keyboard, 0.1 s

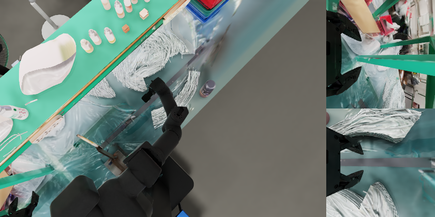R -34 1445 361, 6 100 8, -71 -1 71, 65. L -816 1234 -296, -30 57 77, 93 0 36, 95. Camera 1468, 0 99 16, 100 0 0

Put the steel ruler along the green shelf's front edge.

R> f1
